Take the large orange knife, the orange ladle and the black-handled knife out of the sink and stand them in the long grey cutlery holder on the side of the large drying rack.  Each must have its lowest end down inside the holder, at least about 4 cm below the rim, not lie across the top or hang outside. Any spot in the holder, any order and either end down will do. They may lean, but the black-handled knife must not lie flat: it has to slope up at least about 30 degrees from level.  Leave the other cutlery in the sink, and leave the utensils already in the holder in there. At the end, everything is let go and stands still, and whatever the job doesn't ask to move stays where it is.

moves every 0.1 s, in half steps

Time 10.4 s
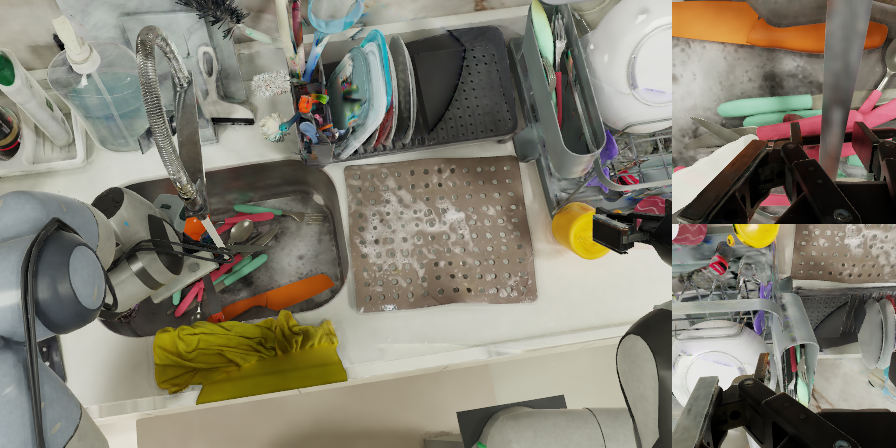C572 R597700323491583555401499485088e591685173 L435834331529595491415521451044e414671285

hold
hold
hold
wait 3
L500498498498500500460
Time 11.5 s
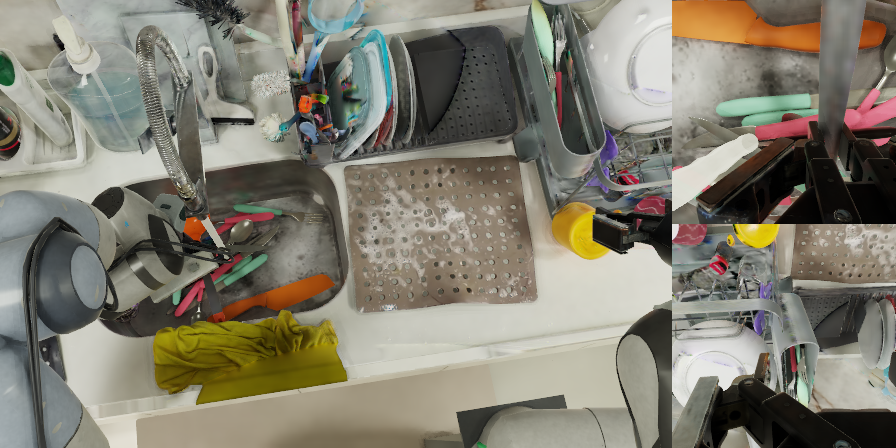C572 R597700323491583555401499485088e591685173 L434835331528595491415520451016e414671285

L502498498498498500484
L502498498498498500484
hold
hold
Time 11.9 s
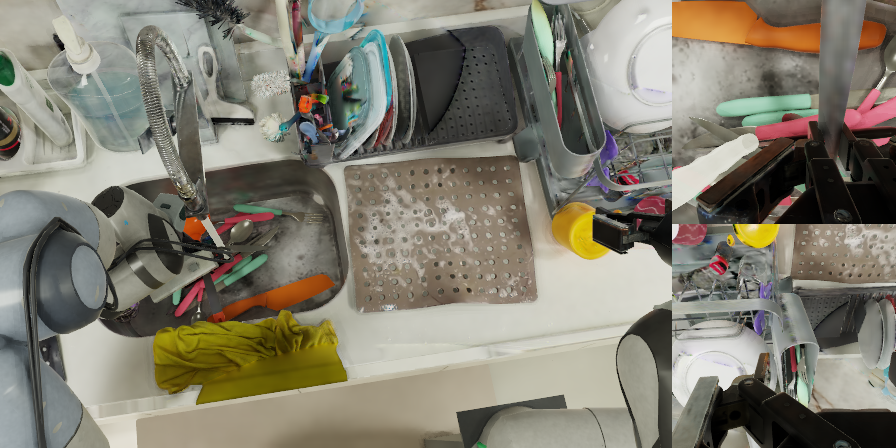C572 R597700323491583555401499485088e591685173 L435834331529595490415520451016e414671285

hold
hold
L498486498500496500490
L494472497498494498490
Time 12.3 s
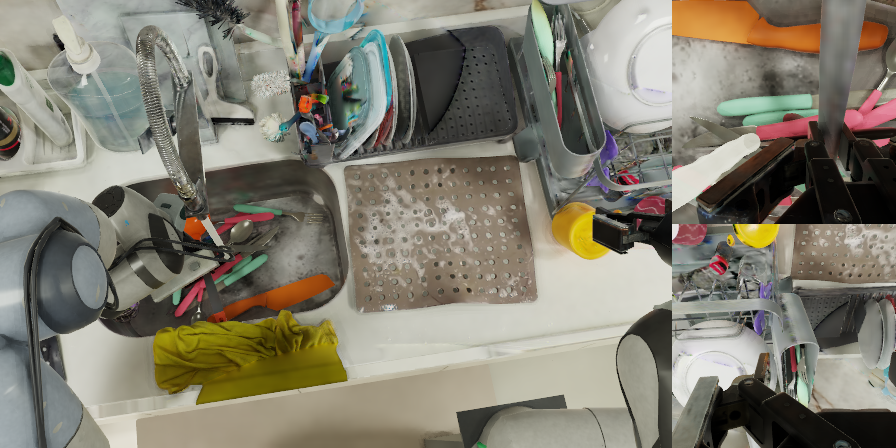C572 R597700323491583555401499485088e591685173 L435834331529595490416520450016e414671285

L493452495495490495490
L491432492493488493490
L486412489488488488490
L482400486485488485490
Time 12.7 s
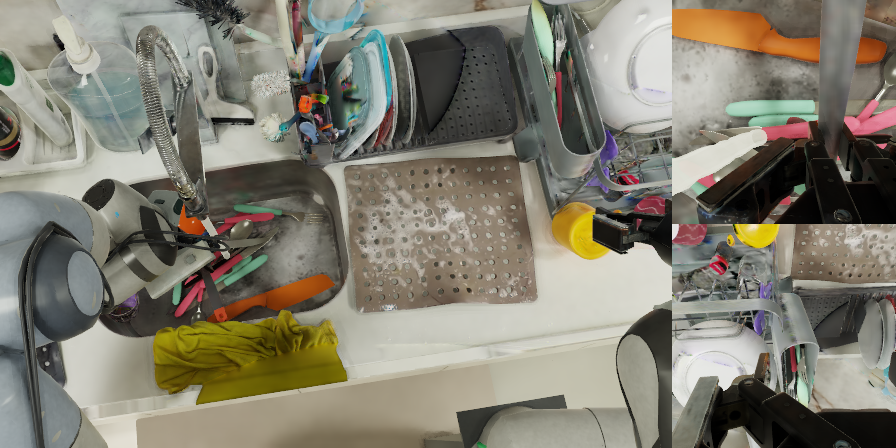C572 R597700323491583555401499485088e591685173 L435828330534593486420521444016e414667281

L484390479482488478490
L485386475479490473490
L493384464479494470490
L498386459482498468490
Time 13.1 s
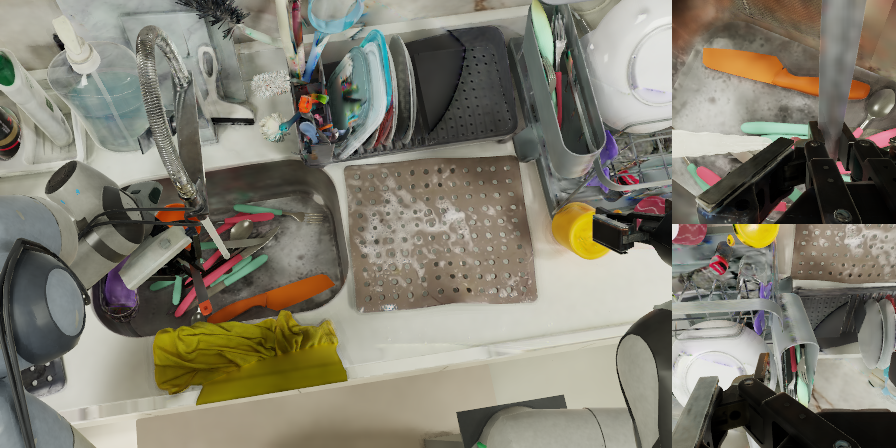C572 R597700323491583555401499485088e591685173 L434815326545586477425523438016e413661275

L506398458489502471490
L512410458496506477490
L510438471503504484490
L506462481505504493490
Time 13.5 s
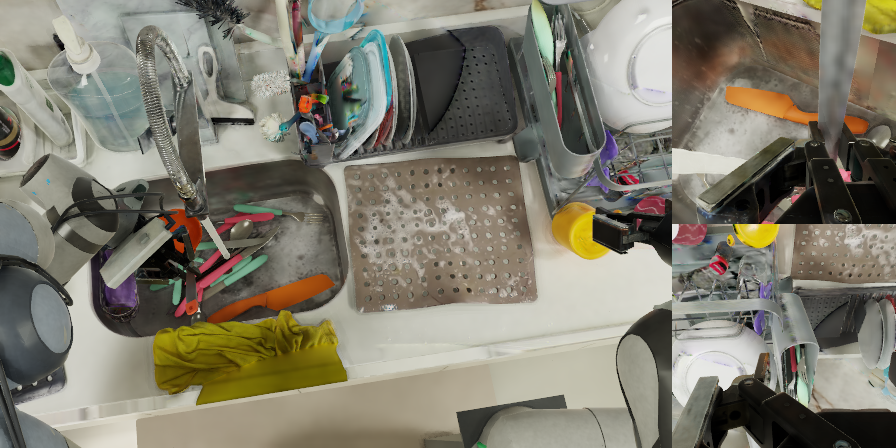C572 R597700323491583555401499485088e591685173 L435803321556578470428528437016e412657269

L501480486507502497490
L500488488506502499490
L498488487506502499490
L496488489506502499490
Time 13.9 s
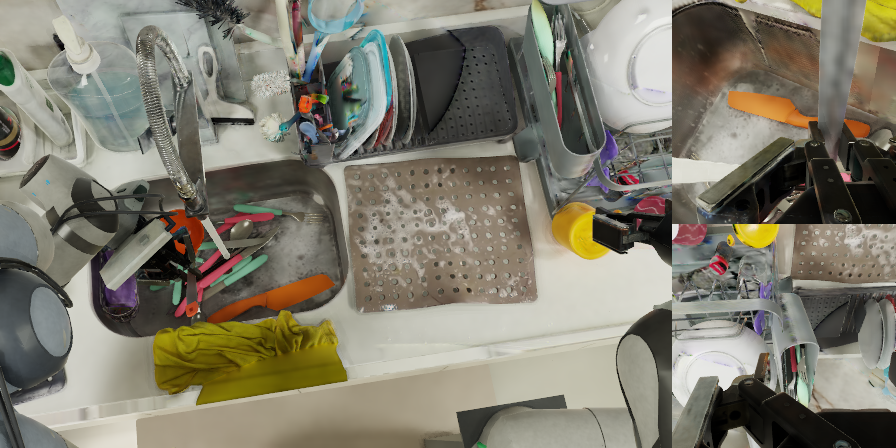C572 R597700323491583555401499485088e591685173 L436801320557577470428529438016e413656268

L496488491
L495492495
L496496499
hold
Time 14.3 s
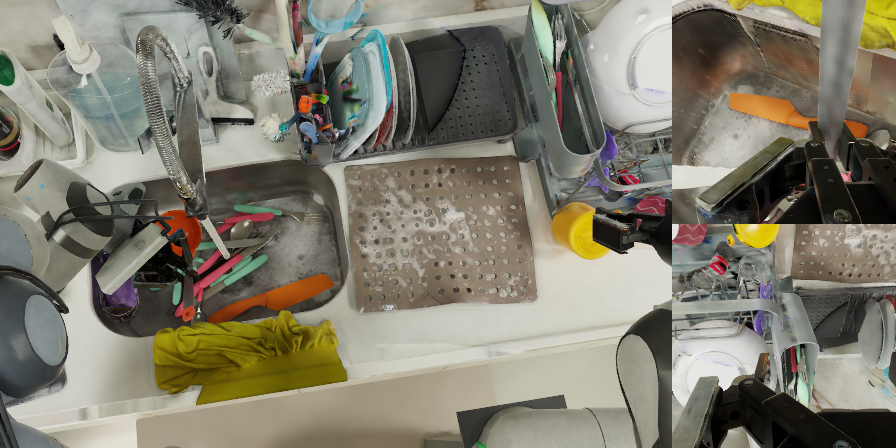C572 R597700323491583555401499485088e591685173 L435800319557577472427531438016e413654266

hold
L502504502
L502504502
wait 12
L508482481508506500490
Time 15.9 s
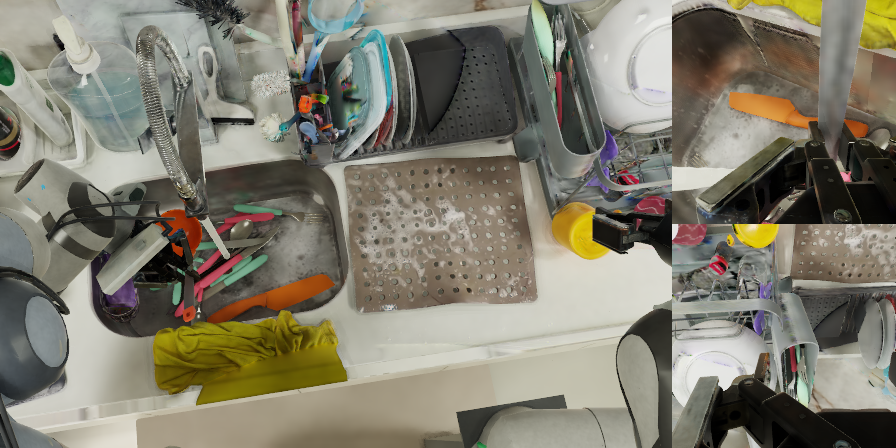C572 R597700323491583555401499485088e591685173 L436800319556578472427531439016e413654265

L514462460518512501490
L527436432530522502490
L536412409538528505490
L542398398544532506490
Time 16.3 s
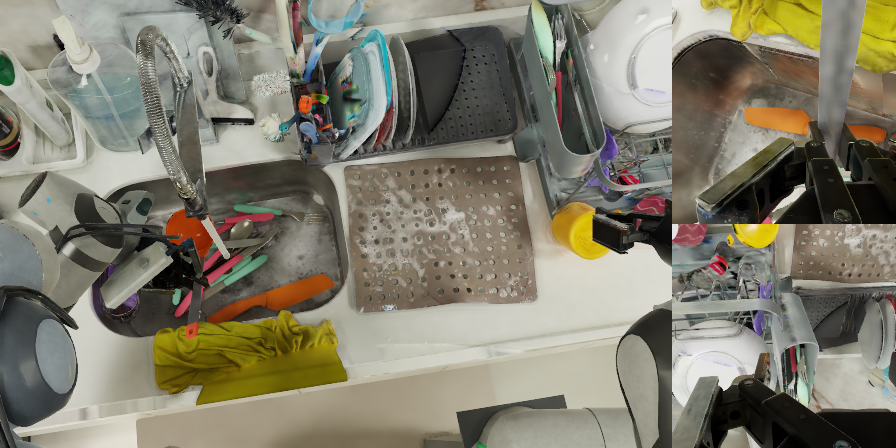C572 R597700323491583555401499485088e591685173 L442795314557579477423541451016e419648258

L544396396545534509490
L550402410546536507490
L557410425546536507490
L573412451544536502490
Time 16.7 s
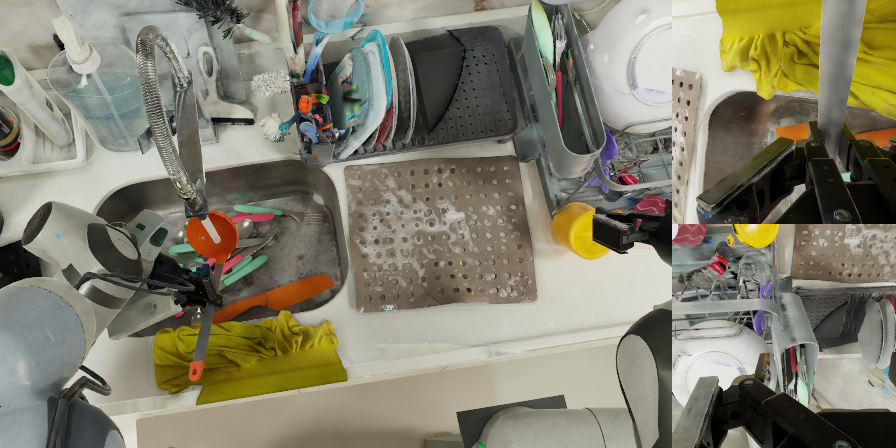C572 R597700323491583555401499485088e591685173 L450784305555582485418550473016e435639239

L585412471543538498490
L595410494544538494490
L600408509544536492490
L602406522543534488490
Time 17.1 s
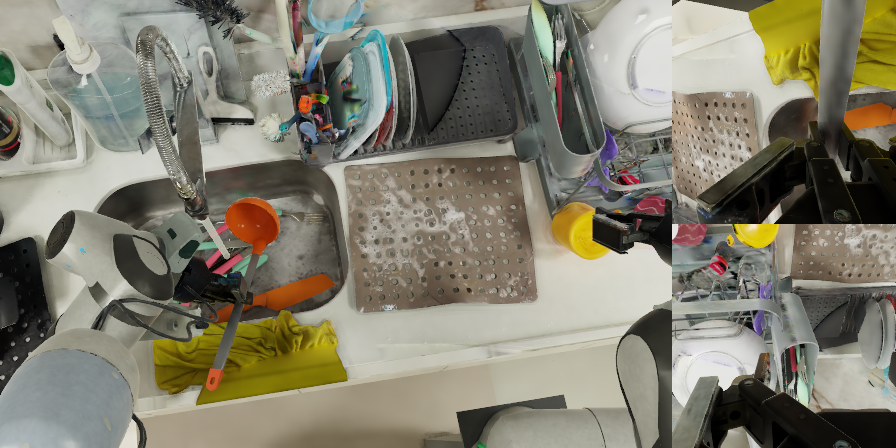C572 R597700323491583555401499485088e591685173 L467771305557582494418557503016e446638221

L603404528544534484490
L598402531545530480490
L597398537545528476490
L592394538544524474490
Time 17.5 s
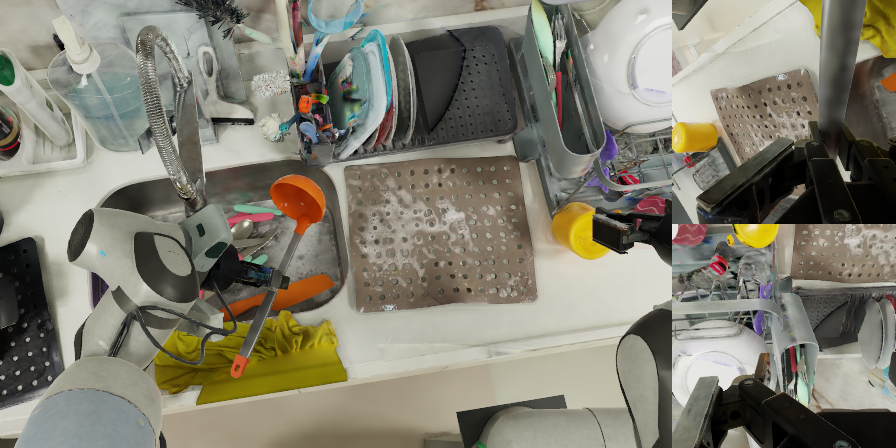C572 R597700323491583555401499485088e591685173 L483759311565576502426562527016e448639213

L589392537544522470490
L587388535545520468490
L585388535543520466490
L585386535543518466490
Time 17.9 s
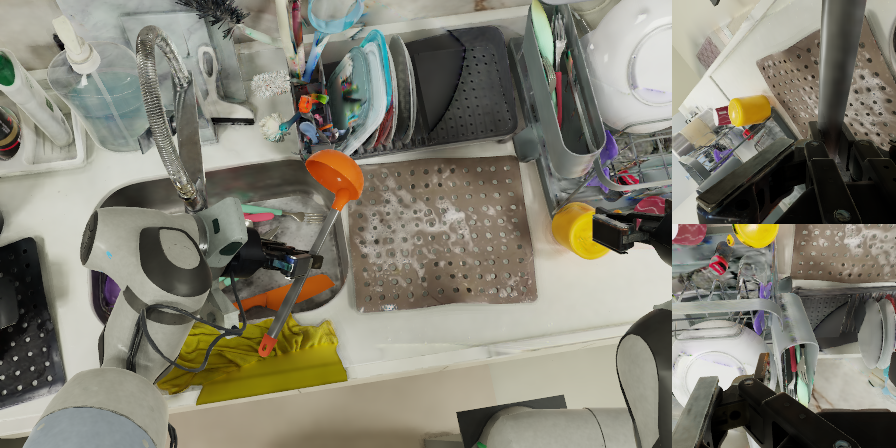C572 R597700323491583555401499485088e591685173 L497746317577563511441565548016e448639210

L585384537542516463490
L588384539542516461490
L592384540540516461490
L597386545538516460490
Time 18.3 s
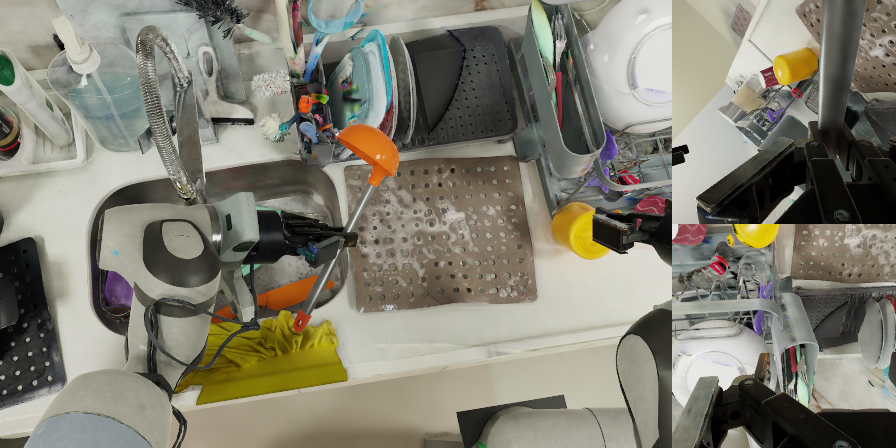C572 R597700323491583555401499485088e591685173 L510730322588544517457562565016e446639210

L604390553539516459490
L611394560537518458490
L615398567537518458490
L619402572535516458490
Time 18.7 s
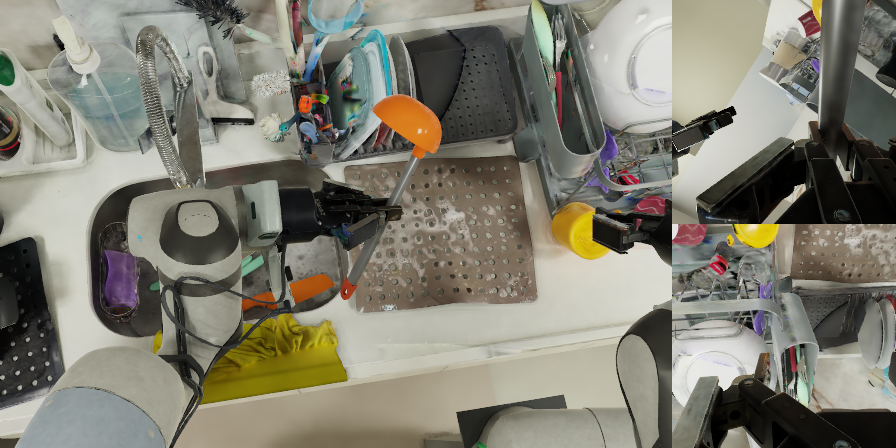C572 R597700323491583555401499485088e591685173 L526714328596522517473554580016e445638217

L624402575535514456490
L626402575535512458490
L628402575537510458490
L628402575536508460490
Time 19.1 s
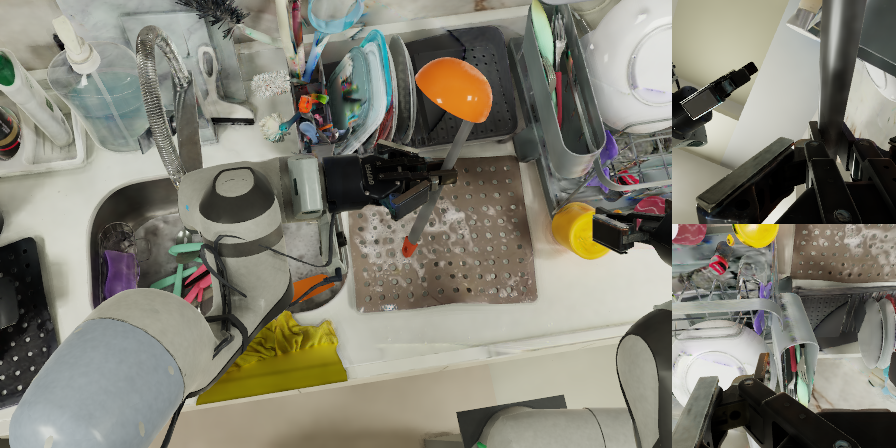C572 R597700323491583555401499485088e591685173 L544701337599499514487542590016e444639232

L628402575538508460490
L628402575538506462490
L630402578538504462490
L629402580539502465490
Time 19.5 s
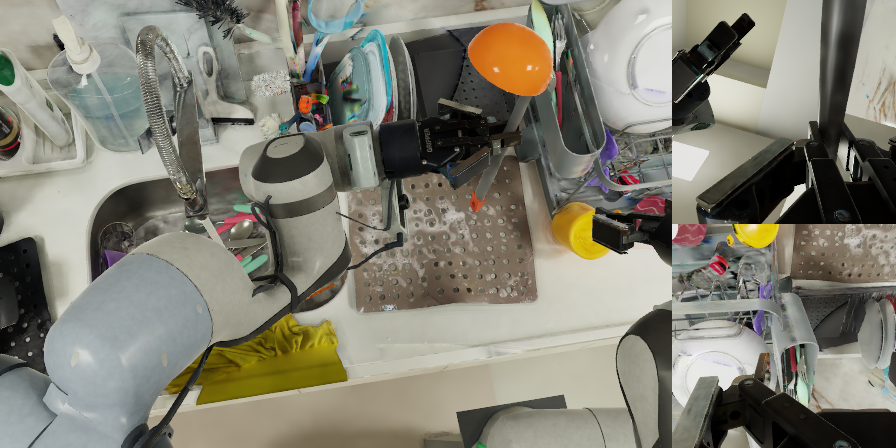C572 R597700323491583555401499485088e591685173 L562687345597480510495526597016e446643247

L629402580541500465490
L616416575536498470490
L604430573532498473490
L593442567528496479490
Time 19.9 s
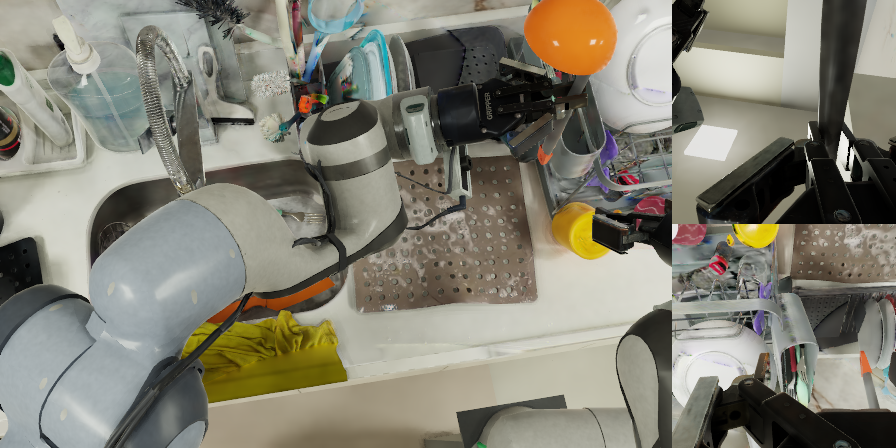C572 R597700323491583555401499485088e591685173 L579676352594466505497508600016e450650262

L578476560524496480490
L569506554522496482490
L545546541516498483490
L524572533512498482490
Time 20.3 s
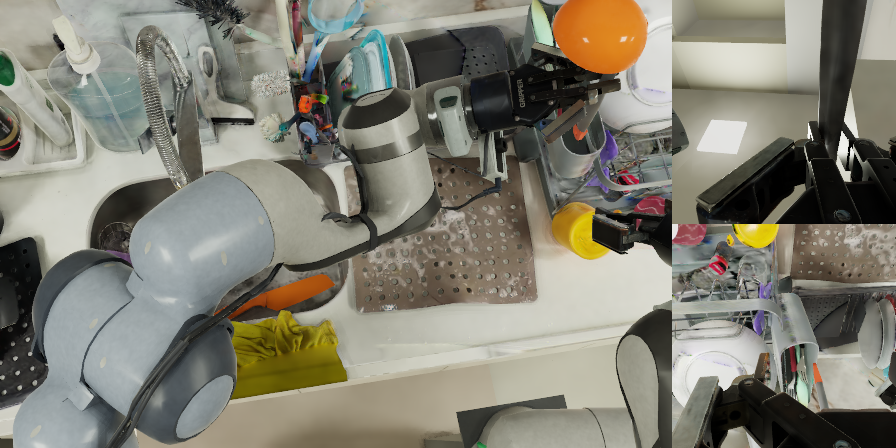C572 R597700323491583555401499485088e591685173 L588676356591459504496499600016e455657272

L510580524508500481490
L504576519508500481490
L503566515506500481490
L504558513506500481490
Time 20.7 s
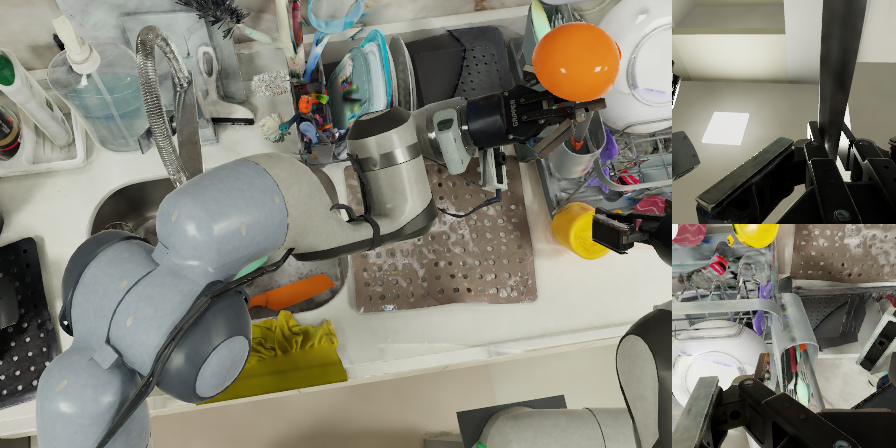C572 R597700323491583555401499485088e591685173 L589692358588452503495497600016e457667281

L502552513506500479490
L498548512506500477490
L498530512505500483490
L496528511505500483490e526546523
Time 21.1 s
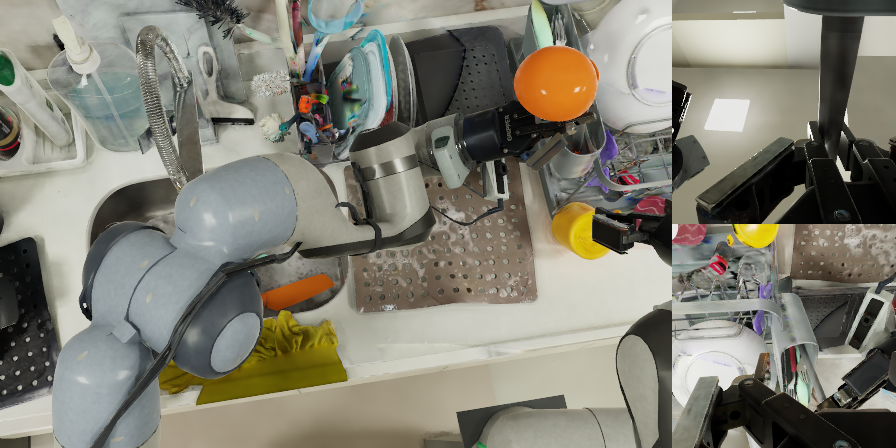C572 R597700323491583555401499485088e591685173 L589700358583445503494496600017e459675286

L496522511505500483490e529542518
L498516508505502485490
L501516506505502487490
L501514506505500487490
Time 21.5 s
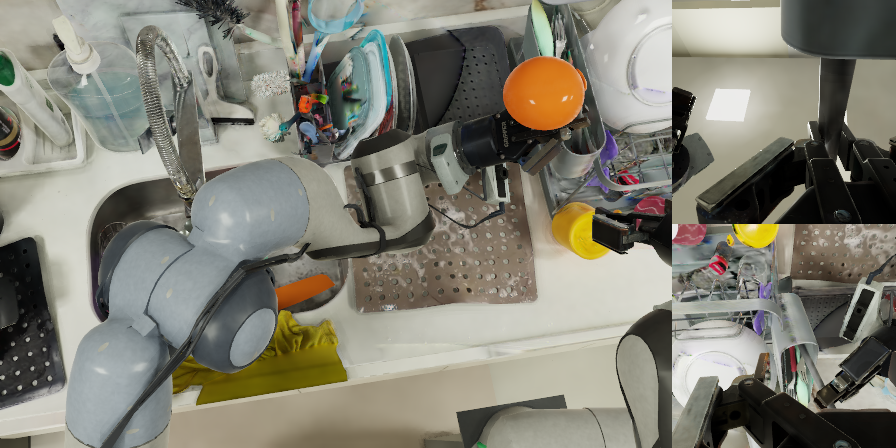C572 R597700323491583555401499485088e591685173 L589705358580440502494495600017e462679288

L498512508505500487490
L498508508504500489490e525528507
L500508508504500489490e528528503
L501508506504502489490
